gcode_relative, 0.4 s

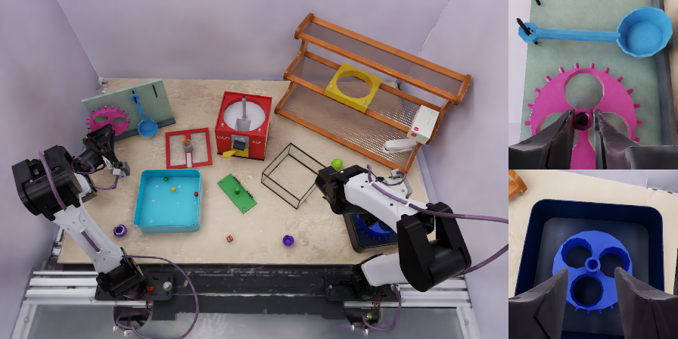R 199 -366 113, 21 -88 -43, -97 -24 0, 46. L 441 426 119, 81 -59 -4, -8 -3 -100, 19. Camera -155 3 963, 48 -2 -88, 0 -100 2

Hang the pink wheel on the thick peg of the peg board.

T1 G91 G1 X0.0 Y0.0 Z0.0 A0.0 B0.0 C0.0 S47.5
T2 G91 G1 X7.6 Y3.4 Z-1.0 A0.0 B0.0 C0.0 S0.0
